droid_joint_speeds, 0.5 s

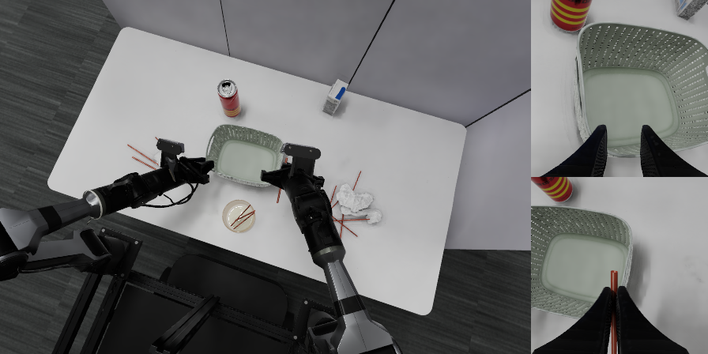R joints 33 89 -64 -1 34 21, 342 -84 194, 48 33 -81, 26 -94 -22, 2. L joints -30 82 -30 6 -6 -35, 301 126 127, 62 -39 -68, -11 -90 41, 23. Camera 147 -100 945, 20 7 -98, 32 -95 0

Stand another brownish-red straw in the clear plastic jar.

[0.33, -0.16, 0.42, 0.01, -0.80, -0.12, 1.00, 0.40, 0.08, -0.22, -0.42, 0.52, 0.18, 0.76]
